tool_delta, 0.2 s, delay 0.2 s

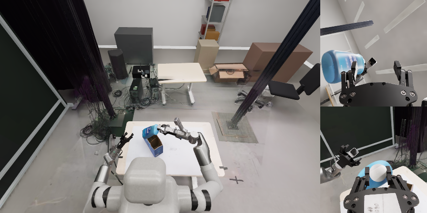R 4 843 566, -93 2 36, 36 15 92, 31. L -239 909 545, 62 -57 54, -43 -82 -37, 69. Camera 1249, 0 73 68, 100 -1 0

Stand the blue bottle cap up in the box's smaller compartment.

R491494510486469499469 L519511479501500500501
